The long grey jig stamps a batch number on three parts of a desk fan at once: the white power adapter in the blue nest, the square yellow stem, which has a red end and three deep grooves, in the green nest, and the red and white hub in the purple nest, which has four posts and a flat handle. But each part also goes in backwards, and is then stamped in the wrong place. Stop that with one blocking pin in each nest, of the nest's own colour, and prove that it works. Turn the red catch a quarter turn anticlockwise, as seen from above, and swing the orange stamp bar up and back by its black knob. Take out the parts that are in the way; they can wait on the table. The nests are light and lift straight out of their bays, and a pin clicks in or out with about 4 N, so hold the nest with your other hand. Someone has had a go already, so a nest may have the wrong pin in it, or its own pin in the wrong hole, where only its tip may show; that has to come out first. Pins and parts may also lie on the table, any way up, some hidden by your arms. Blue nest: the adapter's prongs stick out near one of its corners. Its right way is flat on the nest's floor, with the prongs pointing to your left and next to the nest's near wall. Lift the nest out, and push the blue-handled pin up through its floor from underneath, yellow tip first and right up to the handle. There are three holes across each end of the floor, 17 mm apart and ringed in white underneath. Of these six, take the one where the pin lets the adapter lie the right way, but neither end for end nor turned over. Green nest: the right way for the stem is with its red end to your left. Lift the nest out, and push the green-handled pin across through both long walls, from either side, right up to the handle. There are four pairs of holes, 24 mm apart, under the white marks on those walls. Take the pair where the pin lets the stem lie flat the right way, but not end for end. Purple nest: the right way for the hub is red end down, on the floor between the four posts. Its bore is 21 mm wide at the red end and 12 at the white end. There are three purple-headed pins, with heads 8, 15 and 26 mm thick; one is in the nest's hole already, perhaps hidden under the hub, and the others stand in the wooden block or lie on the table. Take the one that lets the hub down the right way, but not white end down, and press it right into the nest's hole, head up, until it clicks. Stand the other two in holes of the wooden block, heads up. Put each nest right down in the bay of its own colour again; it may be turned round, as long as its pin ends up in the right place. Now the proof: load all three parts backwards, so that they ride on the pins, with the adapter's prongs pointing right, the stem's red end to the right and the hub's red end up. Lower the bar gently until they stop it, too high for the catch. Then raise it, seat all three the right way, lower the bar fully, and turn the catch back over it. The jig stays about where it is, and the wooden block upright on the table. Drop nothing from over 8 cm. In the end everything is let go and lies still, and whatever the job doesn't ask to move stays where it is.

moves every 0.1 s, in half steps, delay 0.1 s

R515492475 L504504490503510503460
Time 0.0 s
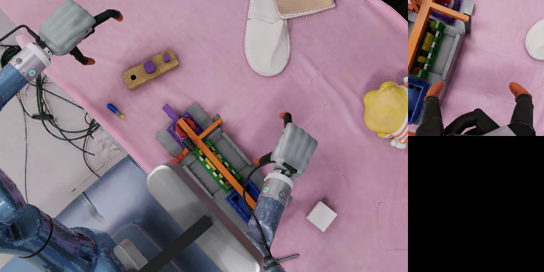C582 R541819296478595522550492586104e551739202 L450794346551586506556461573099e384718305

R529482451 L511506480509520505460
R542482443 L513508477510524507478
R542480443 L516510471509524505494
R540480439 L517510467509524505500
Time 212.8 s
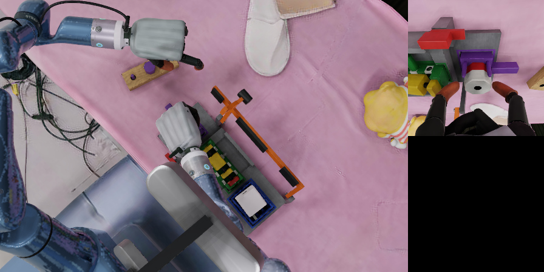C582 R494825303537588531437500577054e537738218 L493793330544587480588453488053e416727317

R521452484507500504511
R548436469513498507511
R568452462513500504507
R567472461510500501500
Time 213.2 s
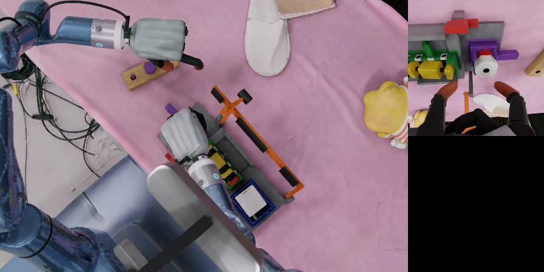C582 R501815298534586537436492576060e545733213 L493793330544587480588453488053e416727317

R561484458509500503500
R559488457509500503500
R559492454509500503500
R558492453509500503500
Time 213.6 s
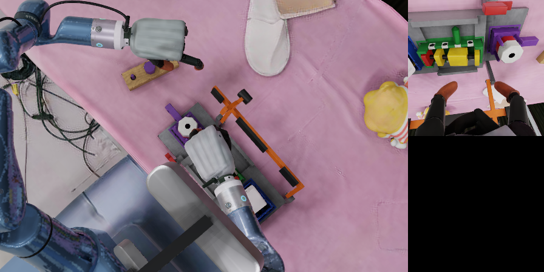C582 R512813288531585542436486575060e553732202 L493793330544587480588453488053e416727317

R555496450510500501500
R551498446510500501500
R551502446507500501500
R548504446507500501500
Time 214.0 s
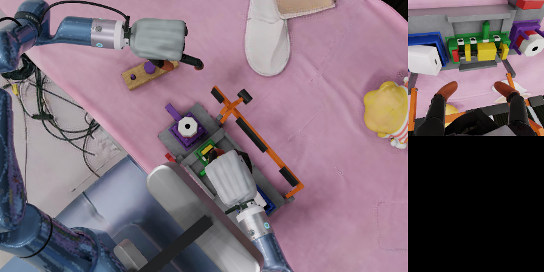C582 R522812277529583547436480574060e558732192 L493793330544587480588453488053e416727317

R543508445509500503500
R536508446509500503500
R527506465
R519512477504500501500
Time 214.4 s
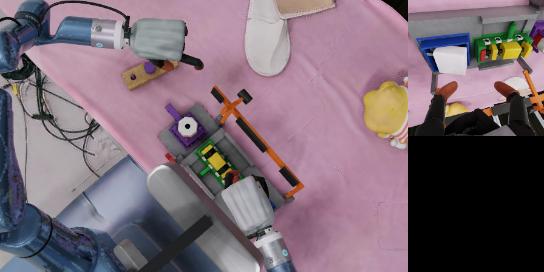C582 R528814267527581551436475573060e559734185 L493793330544587480588453488053e416727317

R515518481506500503500
R512524481
R508518486504500501500
R507512490
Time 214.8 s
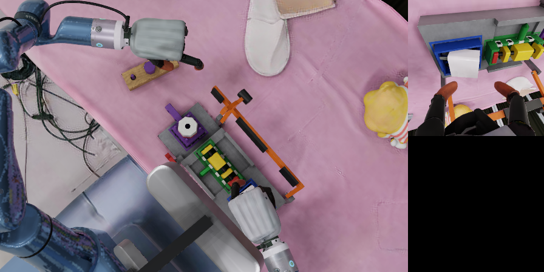C582 R531817263526580554436472572060e559738183 L493793330544587480588453488054e416727317

R504512490
R504510493503500500500
R504510493
R504508493
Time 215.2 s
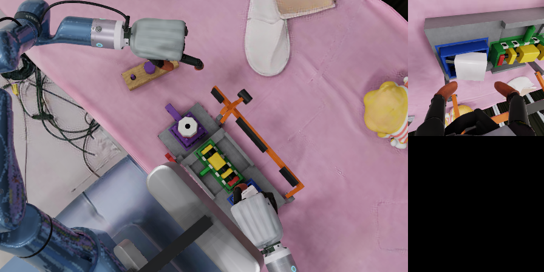C582 R532819261526579555436471571060e558741181 L493793330544587480588453488054e416727317

R503508494501500501500
R501506496
R501504499
hold
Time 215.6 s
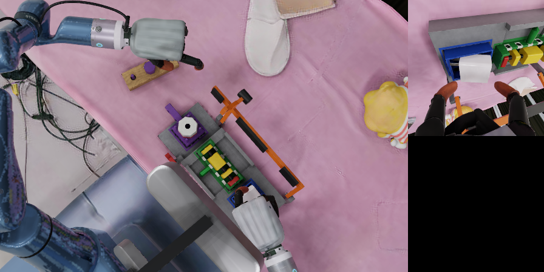C582 R533820260525579556437470571060e557743181 L493793330544587480588453488054e416727317

hold
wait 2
R500510503
R500516506
R500516506
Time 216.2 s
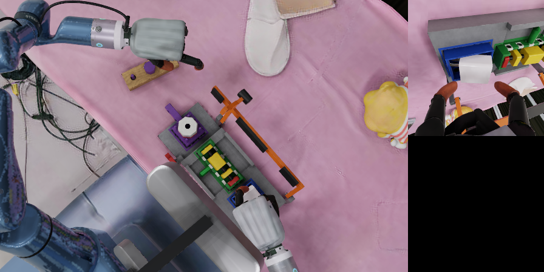C582 R533822261525579556437470571060e557744181 L493793330544587480588453488054e416727317

R500512503
R500512503503500500500
R500512503
R500512503
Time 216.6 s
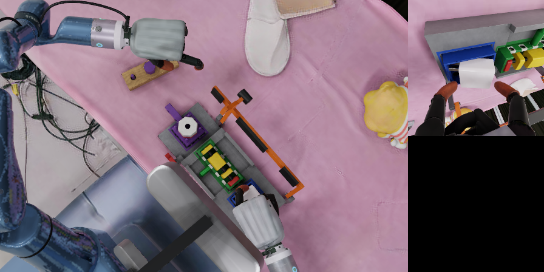C582 R533824262525579556437469571060e555747182 L493793330544587480588453488054e416727317

R502510504
R500506503500502500491
R500504503500502500491
R499502501500500500460
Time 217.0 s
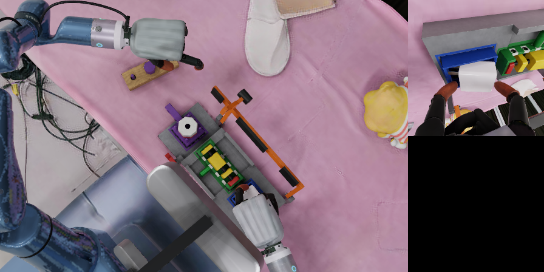C582 R533826262526579556437469571059e554749182 L493793330544587480588453488054e416727317

R501500501500500500460
R501500501500500500460
R501500501500500500460
R501498501500500500460
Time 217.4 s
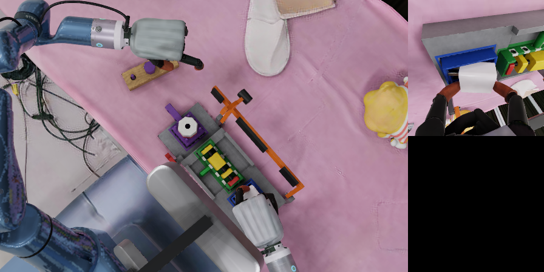C582 R533826262525579556437469571050e554749182 L493793330544587480588453488054e416727317

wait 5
R499496499
R499484499
R500474500
R501468501
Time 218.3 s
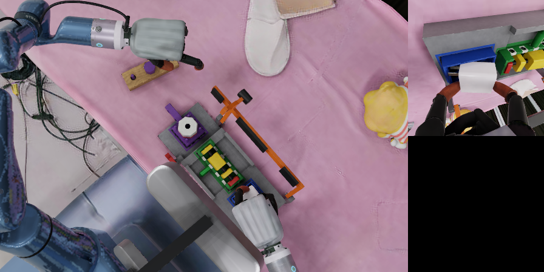C582 R533823262525579556437469571050e555747182 L493793330544587480588453488054e416727317

R501468501
R503472500506506514490
R504478498508510529490
R507484493510512534490
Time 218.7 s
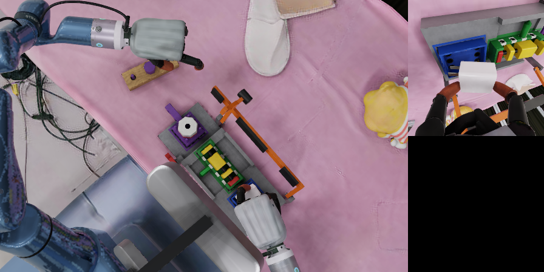C582 R533817262519580557443461573050e556745180 L493793330544587480588453488054e416727317

R507482493511514532490
R508482491510514534490
R508482491510512534490
R511484488510512531490
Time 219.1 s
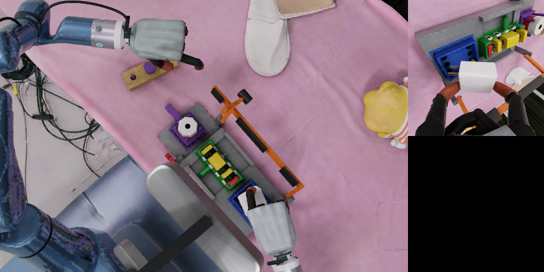C582 R535814260504579561462444574050e553752176 L493793330544587480588453488054e416727317

R509486487510514534490
R510486490510514531490 L519482488489500500510
R508488491508512527490 L539464473477500501510
R507490493505508521490 L542458476480498501506
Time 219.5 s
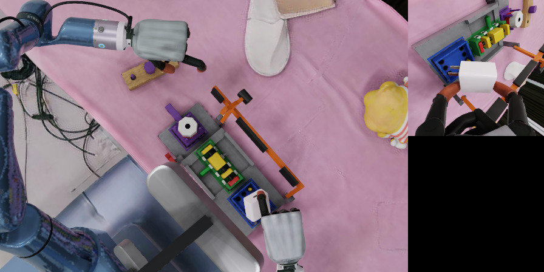C582 R536811258492575566482434573050e550758173 L496789327544586472588453493059e418724318

R508492491506508520490 L543474472483498501500
R508490488506510522490 L550484462482498502500
R507492490506510522490 L551488457482500502500
R507490490506508522490 L550490459483500501500
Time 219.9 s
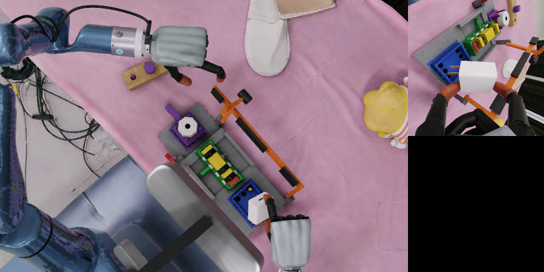C582 R538809256484570569497430571050e547761170 L506786320543582461588453500060e422720318

R508490491506510522490 L549494453480498501500
R508490491506510522490 L548496449480498501500
R507490490506508522490 L545498449483500501500
R508490488506510522490 L545500446483500501500
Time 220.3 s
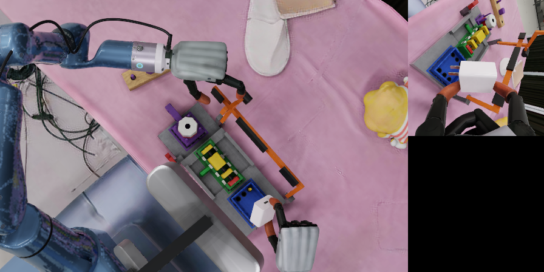C582 R539807254477564573513428568050e544764168 L515785310543576451589454507060e426720318

R510490490506510522490 L542500446483500501500
R507490490508508524490 L539500443480498501500
R507490490508510524490 L539502441480498501500
R507492490505510521490 L538504442482500502500
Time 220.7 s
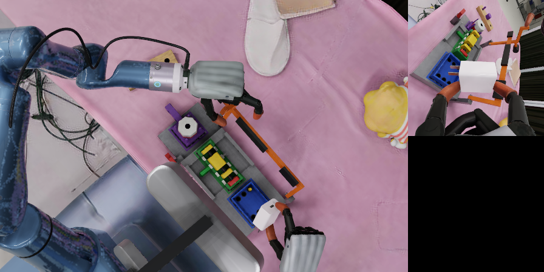C582 R541805252472557578529428563050e542766166 L523785298543569442589456514060e431722318

R507490490505508524490 L536502441482500502500
R508490488507510525490 L536502438480498501500
R510492490506510522490 L532504439482498499500
R505492491506508522490 L529504440483500501500
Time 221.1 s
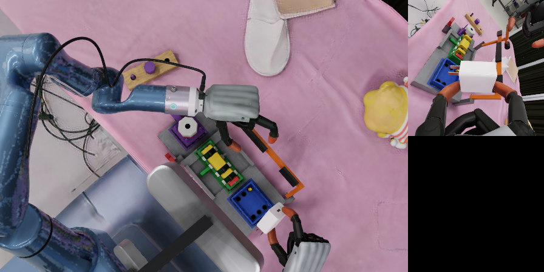C582 R543803250468548581545432558050e541767164 L530786286543562434589459520060e435727316

R507490490506510522490 L530504435480500501500
R507490490505510524490 L529504437480500501500
R507490490507508525490 L526508437482500502500
R510490490507508525490 L526508434480498501500
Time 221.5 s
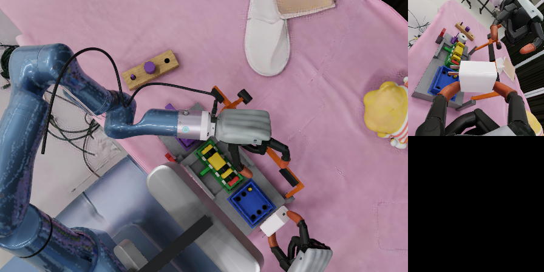C582 R544801248465539585559439552050e539767161 L536788273543553427589463525060e439734313

R508492491505510521490 L523506434480498501500
R507494493505508518490 L521508443482500502500
R507494493505506518490 L518508454483500501500
R505496494503506514490 L514508464487500502500
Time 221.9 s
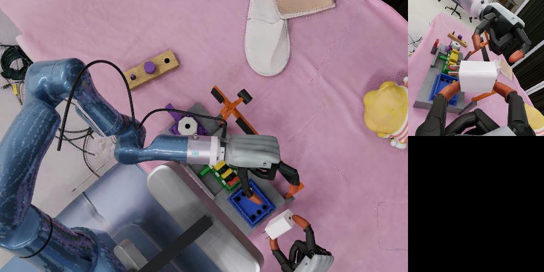C582 R546799247465531589570446546050e539768159 L540790261543543421589467530060e443741309

R504496496503506511490 L513506471490498502500
R504496496502504510490 L512504478493498499500
R503498497502502507490 L509504481493500499500
R503498497500502506490 L507500487
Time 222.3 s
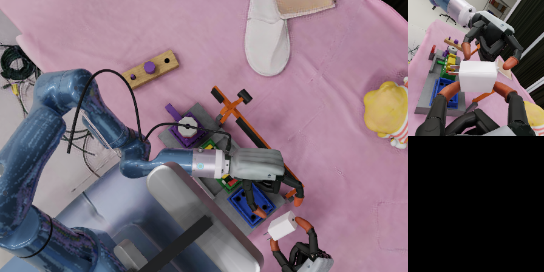C582 R546798246465527590575450544050e538768158 L542791256543538418589470533060e445745307

R504496498503506514490 L503500494
R506492497506510522490 L503500500
R506492497506508522490
R500494503507508525490
